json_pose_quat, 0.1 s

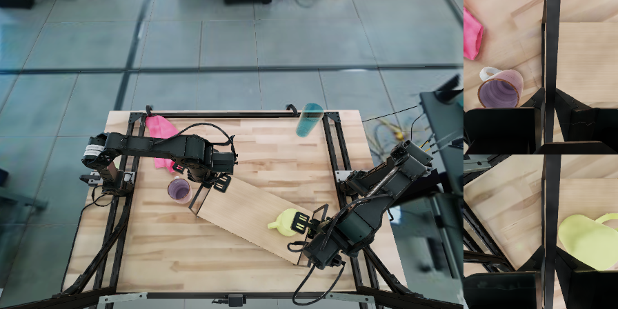R -190 -253 180, 0 -1 -100, 43 90 -1, 9. L -17 107 181, 1 0 -100, -43 -90 -1, 10. Camera -262 10 937, 42 0 -91, 0 -100 -1
{"right": {"position": [-0.190, -0.253, 0.180], "rotation": [0.000, 0.219, 0.976, -0.003], "gripper": 0.009}, "left": {"position": [-0.017, 0.107, 0.181], "rotation": [0.002, -0.975, 0.220, -0.006], "gripper": 0.010}}

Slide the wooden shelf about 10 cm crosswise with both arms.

{"right": {"position": [-0.213, -0.241, 0.182], "rotation": [-0.001, 0.220, 0.975, 0.000], "gripper": 0.000}, "left": {"position": [-0.040, 0.117, 0.183], "rotation": [-0.003, -0.975, 0.221, -0.005], "gripper": 0.000}}
